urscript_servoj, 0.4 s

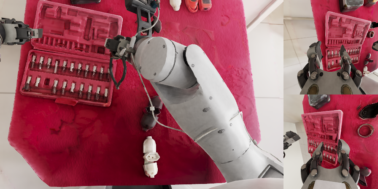R joints -64 -106 52 -82 -73 45 58, 446 146 86, 51 37 -78, -2 -90 -44, 44. L joints 73 -44 -83 -89 23 -3 -62, 470 360 80, 46 -34 -82, -11 -94 32, 56. Camera 154 192 707, 25 -17 -95, -2 -99 17
servoj([-1.1170, -1.8570, 0.9000, -1.4369, -1.2677, 0.7876, 1.0182]) # right
rq_move(163) # right
servoj([1.2750, -0.7623, -1.4451, -1.5526, 0.3995, -0.0492, -1.0897]) # left
rq_move(136) # left

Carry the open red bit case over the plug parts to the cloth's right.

servoj([-1.1247, -1.8625, 0.9030, -1.4265, -1.2658, 0.7824, 1.0026]) # right
rq_move(162) # right
servoj([1.2745, -0.7661, -1.4423, -1.5480, 0.4014, -0.0530, -1.0865]) # left
rq_move(140) # left
